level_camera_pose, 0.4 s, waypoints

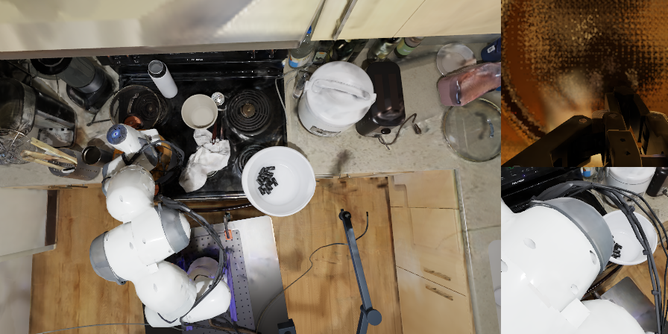R -419 1225 214, 1 100 0, -90 0 43, 15. Camera 1250, 0 99 12, 100 0 0
R395806303501600500410500543015

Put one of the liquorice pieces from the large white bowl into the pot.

R395806303500600500410500543021
